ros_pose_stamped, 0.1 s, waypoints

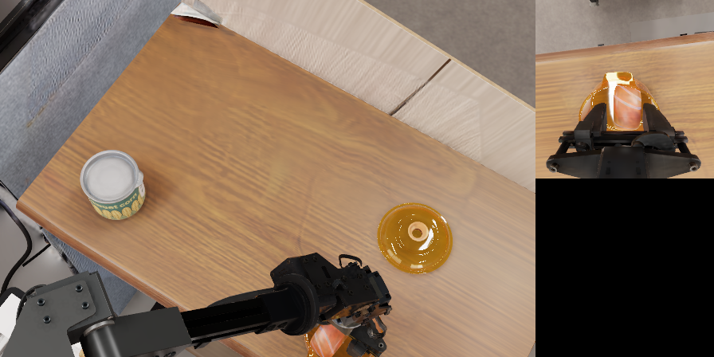R 252 -136 36, 0 0 -100, 6 100 0, 39. Camera 65 -177 845, 33 23 -92, 58 -81 0
pose: {position: {x: 0.2521, y: -0.1358, z: 0.0360}, orientation: {x: 0.031, y: 1.000, z: -0.001, w: 0.000}}
gripper: {position: 0.0389}

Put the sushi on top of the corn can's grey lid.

pose: {position: {x: 0.2520, y: -0.1350, z: 0.0300}, orientation: {x: 0.033, y: 0.999, z: 0.005, w: -0.014}}
gripper: {position: 0.0000}
